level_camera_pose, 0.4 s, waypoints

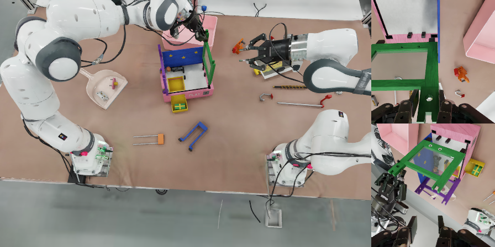R 233 665 517, -82 51 25, 10 56 -82, 32. L 97 771 711, 55 83 6, -14 3 99, 30. Camera 1090, 1 95 32, 100 -1 0
R558666379418551525510556418032 L524693428555583506486503599030

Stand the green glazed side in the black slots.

L527698429555583506486502599000
